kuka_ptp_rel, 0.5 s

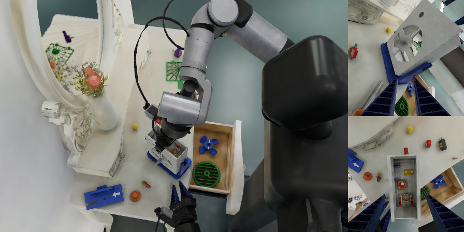R joints -118 -46 95 -109 85 -74 -149, 358 -73 227, 24 -15 -96, -53 -85 0, 79. L joints -33 57 -79 -88 27 -38 30, 312 40 82, 36 -92 -15, -61 -36 70, 31. Camera 280 334 1124, 7 -49 -87, -99 -14 0

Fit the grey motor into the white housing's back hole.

R: PTP_REL {A1 0.38, A2 -6.04, A3 -1.18, A4 -1.07, A5 -0.21, A6 3.98, A7 13.82}
R: GRIP(79.7)
L: PTP_REL {A1 -12.00, A2 -3.96, A3 -7.15, A4 15.52, A5 -5.50, A6 -11.82, A7 -15.23}
L: GRIP(31.8)
